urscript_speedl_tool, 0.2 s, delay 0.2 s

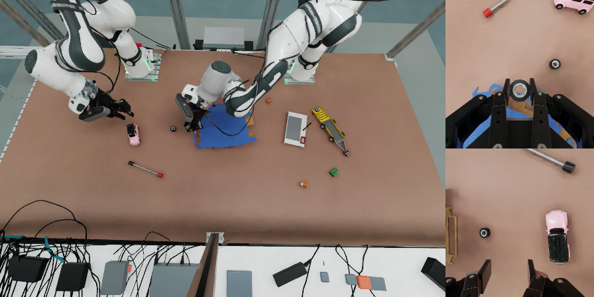R -452 737 411, 33 94 -1, -93 33 -14, 50. L -166 768 366, -48 84 -25, -48 -2 88, 32. Camera 932, 1 95 32, 100 -1 0

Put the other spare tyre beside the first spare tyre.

speedl(in_tool([0.000, 0.000, 0.000, 0.00, 0.00, 0.00]), a=5) # right
rq_move(110) # right
speedl(in_tool([-0.001, 0.045, 0.088, 0.01, 0.00, -0.02]), a=5) # left
rq_move(255) # left
